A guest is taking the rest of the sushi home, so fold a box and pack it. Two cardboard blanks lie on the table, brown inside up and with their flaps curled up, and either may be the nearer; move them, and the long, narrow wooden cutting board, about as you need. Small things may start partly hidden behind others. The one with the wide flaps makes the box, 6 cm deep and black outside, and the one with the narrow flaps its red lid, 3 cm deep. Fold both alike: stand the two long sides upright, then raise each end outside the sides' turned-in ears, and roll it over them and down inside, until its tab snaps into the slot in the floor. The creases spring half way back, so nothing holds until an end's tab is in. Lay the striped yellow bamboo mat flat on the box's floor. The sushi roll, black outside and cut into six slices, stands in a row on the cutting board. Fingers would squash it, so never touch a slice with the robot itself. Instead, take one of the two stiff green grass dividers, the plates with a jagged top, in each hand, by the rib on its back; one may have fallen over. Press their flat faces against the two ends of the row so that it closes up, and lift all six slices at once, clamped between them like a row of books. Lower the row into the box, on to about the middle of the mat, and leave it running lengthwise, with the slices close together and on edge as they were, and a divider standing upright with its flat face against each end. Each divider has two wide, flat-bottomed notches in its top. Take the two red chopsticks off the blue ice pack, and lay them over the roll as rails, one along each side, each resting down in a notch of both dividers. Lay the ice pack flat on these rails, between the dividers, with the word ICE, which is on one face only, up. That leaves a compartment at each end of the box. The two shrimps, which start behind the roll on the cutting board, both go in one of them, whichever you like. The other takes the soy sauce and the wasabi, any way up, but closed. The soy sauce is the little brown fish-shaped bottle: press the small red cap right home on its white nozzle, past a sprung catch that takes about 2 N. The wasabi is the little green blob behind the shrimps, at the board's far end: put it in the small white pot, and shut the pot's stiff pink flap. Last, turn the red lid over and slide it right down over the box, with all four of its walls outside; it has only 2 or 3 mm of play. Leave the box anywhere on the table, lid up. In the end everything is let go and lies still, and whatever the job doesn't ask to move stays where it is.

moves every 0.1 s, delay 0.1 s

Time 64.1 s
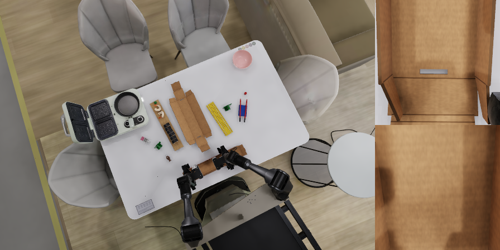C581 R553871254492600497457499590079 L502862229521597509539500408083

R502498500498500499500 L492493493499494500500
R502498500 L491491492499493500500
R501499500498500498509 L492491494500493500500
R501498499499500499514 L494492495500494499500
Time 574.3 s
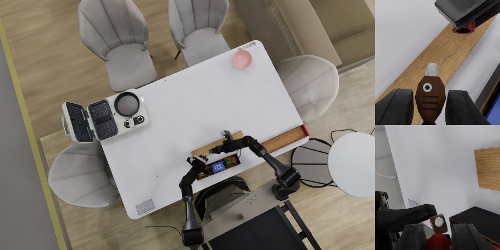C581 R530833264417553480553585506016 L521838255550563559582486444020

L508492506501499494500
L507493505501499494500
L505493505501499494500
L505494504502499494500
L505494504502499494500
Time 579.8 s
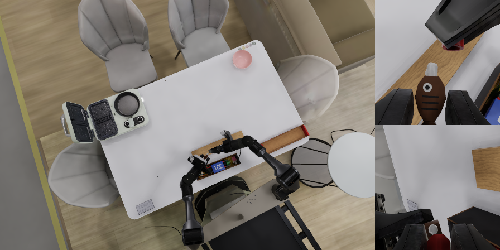C581 R529834264418553480553584505016 L523836256554560560581483444020

R491498502
R492497503
R491498503501501502500
R492498501
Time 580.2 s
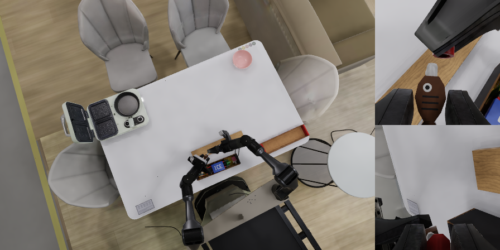C581 R528835264418553478553585504016 L523836256554560560581483444020

R492498500
R494497500502501502500
R496497501
R497497501
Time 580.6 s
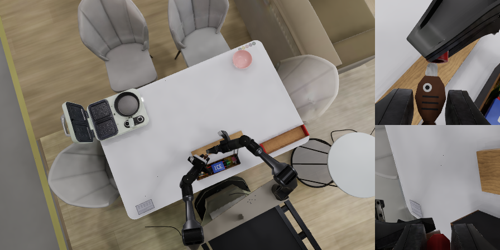C581 R526835264417551479552586504016 L523836256554560560581483444020

R498498501
R498499501
R498499501
R498499501
R498499501
R498499501
hold
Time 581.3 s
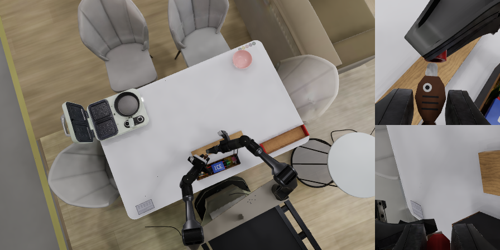C581 R526835264417551479551586504016 L523836256554560560581483444020

hold
hold
hold
hold
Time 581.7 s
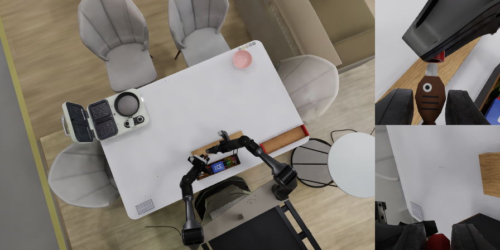C581 R525835264416551480551586504016 L523836256554560560581483444020

hold
R500498500
R500498500
R500498500
R499498498
R498499497
R497500496
R497500496
R497501495
R498502494
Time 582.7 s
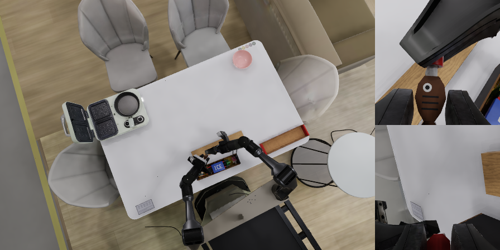C581 R524835263416551480551586505016 L522836256553560560581483444020

R498502493
R498502493
R497501493
R497502491
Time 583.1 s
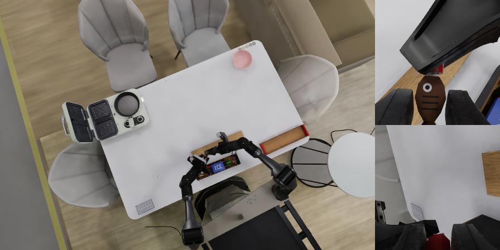C581 R523836263416551481551586504016 L522836256553560560581483445020

R498502491
R499501491 L502500500
R499501491 L502500500
R499501491500497499500 L502499500
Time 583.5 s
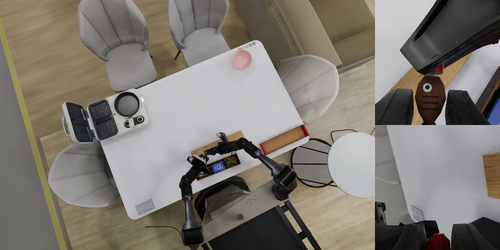C581 R523836262416551482551586504016 L521836256553560560582483445020

R499501491500497499500 L502499500
R499501491 L503499500
R499501491 L503499500
R499501491 L502499500
R500501492 L502500500
R500500494 L502499500
R500500494 L502499500
R500500494 L502499500
R500500494 L502499500
R500500494 L502499500
R500500494
R500500494
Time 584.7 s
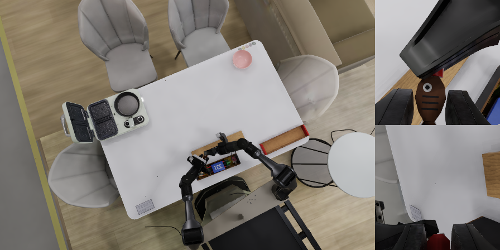C581 R523836262416551482551586505016 L522836256553560560582483445020

R500500494
R500500495
R500500495
R500500495
R500500496
R500500498
R501500500
R501499501
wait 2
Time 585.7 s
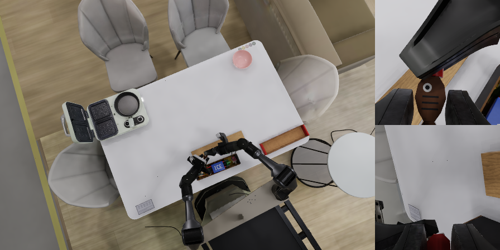C581 R523837262417552482552585506016 L522837256553560560581483444020

R500499501499499501516
R500499501498499501516
R500499503499500501511
R501500511501503501500 L496501500
